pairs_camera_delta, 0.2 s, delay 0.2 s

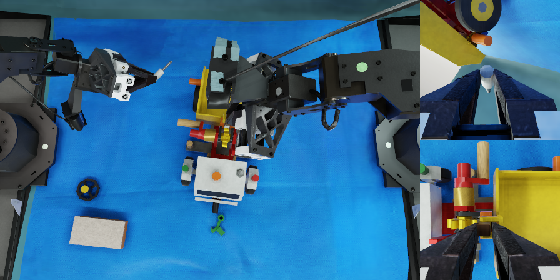R 35 -40 491, -50 12 86, 13 -97 21, 12. L -125 -125 589, 80 6 60, -48 -53 69, 11. Camera 657, 1 -23 -97

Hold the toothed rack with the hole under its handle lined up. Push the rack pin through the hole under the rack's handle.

R: position x=-1 y=-1 z=-3 rotation rx=+0.0 ry=-0.1 rz=+0.0 grip=-12 | L: position x=+27 y=+27 z=-29 rotation rx=-7.3 ry=+6.2 rz=+15.7 grip=-11
